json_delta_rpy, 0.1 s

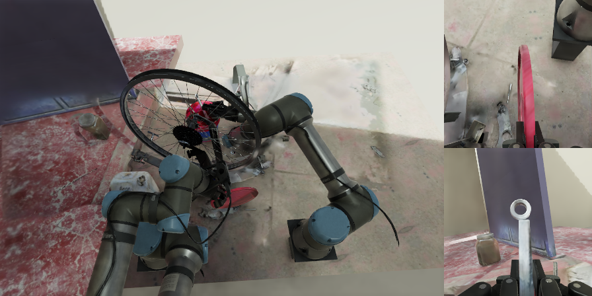R 657 104 249, 28 95 11, 95 -27 -14, 17. L 133 30 385, 8 -47 -88, -99 -17 0, 10. Camera -198 44 1245, 52 -1 -85, -6 -100 -2

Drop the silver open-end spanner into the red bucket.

{"right": {"position": {"x": 0.6, "y": 1.4, "z": -6.8}, "rotation": {"roll": -1.0, "pitch": 0.7, "yaw": 0.1}, "grip": 0.00}, "left": {"grip": 0.00}}
